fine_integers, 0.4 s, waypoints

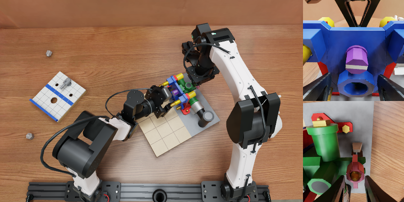R 388 -144 135, -6 3 -100, 44 -90 -6, 28. L 341 -46 113, 48 -85 -24, -87 -49 -2, 58. Camera 25 33 888, 36 0 -93, 0 -100 0
38769,-14368,13462,-30131,-6968,843,2822,34103,-4590,11262,17855,-10707,14198,5832

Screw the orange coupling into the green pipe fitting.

39770,-14172,16262,-29978,-7103,243,3424,32114,-1583,11062,18014,-10897,13820,5926
